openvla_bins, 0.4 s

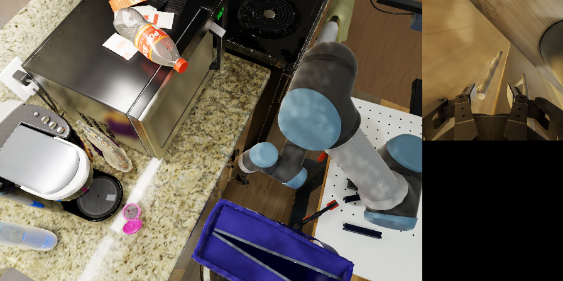R 86 117 1139, -27 27 93, 26 95 -20, 45. Camera 1310, 0 -40 -91

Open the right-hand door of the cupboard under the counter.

132 131 127 128 126 126 136
